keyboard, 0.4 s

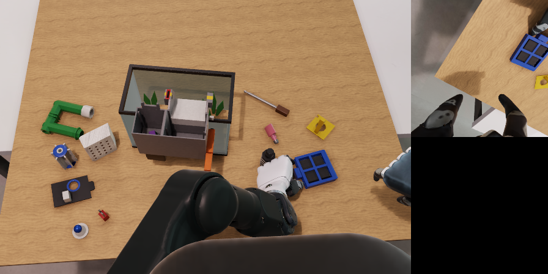R 349 693 241, 16 98 14, -64 0 76, 45, tips 11 88 175, 12 148 182, -3 97 122, -22 100 124, -41 101 123. L 222 866 342, 60 78 19, -29 -1 96, 47, tips -10 89 176, -11 150 186, 4 98 123, 23 100 124, 41 103 123. Camera 886, 0 89 45, 100 0 0

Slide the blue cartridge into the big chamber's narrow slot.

R> z5 L> r1 w1 x47 thumb 0 9 -2 index 0 -10 -1
